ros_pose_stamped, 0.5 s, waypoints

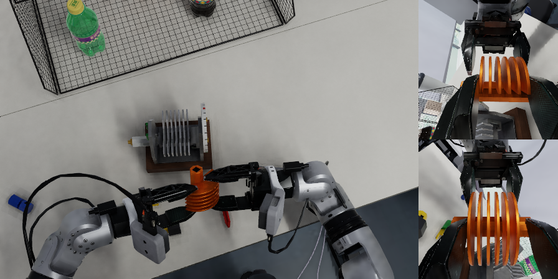R 255 -10 140, 5 100 7, 58 -9 81, 51. L 245 24 145, 16 -96 -21, -58 7 -81, 39. Camera 87 22 917, 31 -5 -95, -17 -99 0
right_pose: {position: {x: 0.2547, y: -0.0102, z: 0.1401}, orientation: {x: -0.226, y: -0.645, z: -0.701, w: 0.204}}
right_gripper: {position: 0.0506}
left_pose: {position: {x: 0.2450, y: 0.0237, z: 0.1455}, orientation: {x: 0.290, y: -0.720, z: 0.616, w: 0.134}}
left_gripper: {position: 0.0385}

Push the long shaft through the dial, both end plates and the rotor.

right_pose: {position: {x: 0.2561, y: -0.1183, z: 0.1215}, orientation: {x: -0.384, y: -0.655, z: -0.614, w: 0.216}}
right_gripper: {position: 0.0451}
left_pose: {position: {x: 0.3013, y: 0.0206, z: 0.2136}, orientation: {x: 0.415, y: -0.504, z: 0.745, w: 0.137}}
left_gripper: {position: 0.0000}
